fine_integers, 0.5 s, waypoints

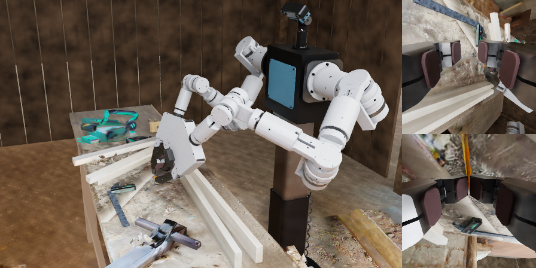R 589 -175 11, 40 14 -90, -35 94 -1, 14. L 665 143 173, 28 -68 -68, 2 -71 71, 41. Camera 1034 1613 878, -32 -88 -34, -94 34 0
58904,-17532,1061,-4808,26590,972,1448,66467,14278,17318,23374,1582,3246,4071

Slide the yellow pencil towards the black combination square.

60522,-14439,1193,-2455,25704,663,1388,66463,14280,17313,23356,1562,3234,4044
